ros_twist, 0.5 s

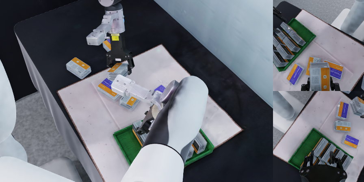R 401 -126 148, -9 46 -88, 83 53 19, 50. L 446 118 114, -13 -43 -90, -67 70 -24, 57. Camera 141 -550 932, 30 54 -79, 88 -48 0

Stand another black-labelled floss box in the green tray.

right_twist: {linear: {x: -0.001, y: 0.205, z: 0.097}, angular: {x: 0.68, y: -0.58, z: 1.17}}
right_gripper: {position: 0.052}
left_twist: {linear: {x: -0.038, y: -0.135, z: 0.063}, angular: {x: -0.84, y: -0.42, z: -0.81}}
left_gripper: {position: 0.016}
